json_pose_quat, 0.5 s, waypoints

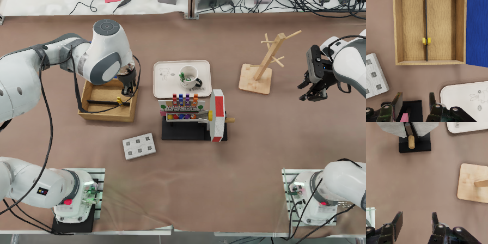R 328 -409 304, -5 22 -97, 99 -8 -7, 45. L 385 250 224, -3 3 -100, 100 -7 -3, 41. Camera -43 27 1046, 32 1 -95, 0 -100 -1
{"right": {"position": [0.328, -0.409, 0.304], "rotation": [0.099, -0.733, -0.671, -0.057], "gripper": 0.045}, "left": {"position": [0.385, 0.250, 0.224], "rotation": [0.022, -0.731, -0.682, -0.001], "gripper": 0.041}}

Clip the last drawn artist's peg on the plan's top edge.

{"left": {"position": [0.408, 0.355, 0.132], "rotation": [0.000, -0.731, -0.682, 0.002], "gripper": 0.042}}
